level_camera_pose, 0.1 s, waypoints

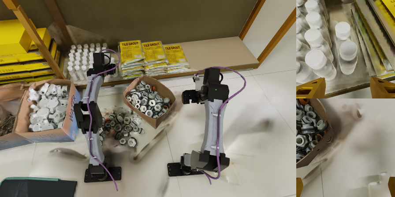R 237 658 445, -4 87 49, 100 1 7, 93. L -255 738 745, 5 59 81, 100 0 -6, 47. Camera 968, 0 83 56, 100 0 0
R559664361496587549600501507093 L436685436505559581600500494047

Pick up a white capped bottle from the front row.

L438690444506556582600500493047
